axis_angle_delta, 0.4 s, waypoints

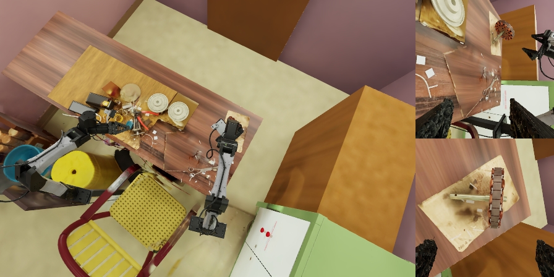R 522 -412 198, 50 -3 -86, 71 -56 43, 93. L 417 133 211, 34 -84 -41, -11 -47 88, 55. Camera 202 -363 1273, 24 5 -97, 23 -97 0

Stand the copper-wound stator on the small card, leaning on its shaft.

right position: -0.5 -0.2 -0.2; rotation: 0.11 0.94 -0.33 1.1; gripper: 9.3
left position: 0.0 0.0 0.0; gripper: 5.5
